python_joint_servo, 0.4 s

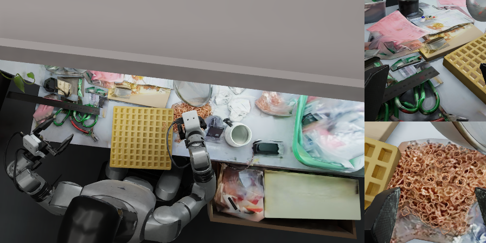R joints -33 -33 5 -19 44 92 1, 318 -129 81, 52 31 -80, 52 -85 0, 66. L joints 23 21 72 -40 -23 46 -80, 163 275 174, 88 -38 -27, -39 -92 4, 82. Camera 248 -124 1011, 6 2 -100, 29 -96 0
right.servo_j([-0.581, -0.569, 0.091, -0.338, 0.776, 1.598, 0.010])
right.gripper.move(0.066)
left.servo_j([0.403, 0.359, 1.254, -0.702, -0.408, 0.811, -1.394])
left.gripper.move(0.082)

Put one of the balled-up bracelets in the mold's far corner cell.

right.servo_j([-0.544, -0.392, 0.061, -0.306, 1.172, 1.609, -0.602])
right.gripper.move(0.030)
